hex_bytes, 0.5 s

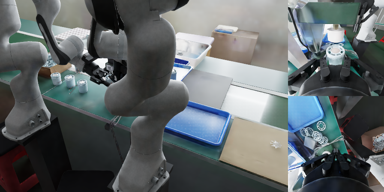R -112 574 921, -12 99 10, -78 -3 -63, 1. L -184 644 1077, 81 37 -45, -47 -2 -88, 51. Camera 744, 0 57 82, 100 1 0

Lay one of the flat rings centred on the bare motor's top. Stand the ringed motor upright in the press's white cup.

8B75429217A04846C3FF68B37FC9C9800800800DF1
